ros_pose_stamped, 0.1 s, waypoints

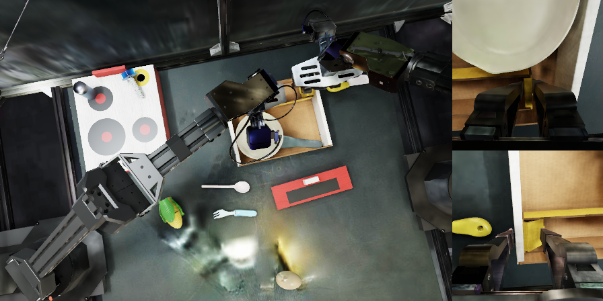R 297 -189 36, 0 6 -100, 0 100 6, 30. L 292 -21 19, 7 8 -99, -1 100 8, 7. Camera 131 54 767, 7 -2 -100, -19 -98 0
right_pose: {position: {x: 0.2973, y: -0.1892, z: 0.0357}, orientation: {x: 0.000, y: 0.999, z: 0.032, w: 0.002}}
right_gripper: {position: 0.0300}
left_pose: {position: {x: 0.2924, y: -0.0209, z: 0.0192}, orientation: {x: -0.002, y: 0.999, z: 0.039, w: 0.034}}
left_gripper: {position: 0.0071}

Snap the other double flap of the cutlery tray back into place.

right_pose: {position: {x: 0.2970, y: -0.1911, z: 0.0197}, orientation: {x: 0.000, y: 0.999, z: 0.036, w: 0.000}}
right_gripper: {position: 0.0274}
left_pose: {position: {x: 0.2924, y: -0.0219, z: 0.0192}, orientation: {x: 0.000, y: 0.999, z: 0.031, w: 0.035}}
left_gripper: {position: 0.0000}
